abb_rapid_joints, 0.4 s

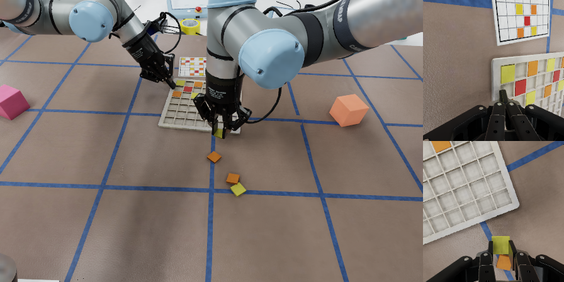R joints 115 -68 110 -133 -90 50, 451 -18 48, 0 0 -100, -43 -90 0, 25. L joints -87 -130 -89 -54 58 8, 670 129 20, -4 -54 -84, -7 -83 55, 0. Camera 14 7 500, 67 -1 -75, 3 -100 3
T_ROB_R: MoveAbsJ [114.6,-67.5,109.5,-133.3,-90.5,50.1], vmax, fine, tool0;
T_ROB_R: g_MoveTo 24.6;
T_ROB_L: MoveAbsJ [-87.4,-130.2,-89.4,-53.8,57.6,8.5], vmax, fine, tool0;
T_ROB_L: g_MoveTo 0.0;

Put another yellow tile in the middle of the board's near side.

T_ROB_R: MoveAbsJ [115.9,-52.0,84.4,-123.6,-90.4,32.2], vmax, fine, tool0;
T_ROB_R: g_MoveTo 0.0;
T_ROB_L: MoveAbsJ [-87.4,-130.3,-89.4,-54.0,57.7,8.5], vmax, fine, tool0;
T_ROB_L: g_MoveTo 0.1;
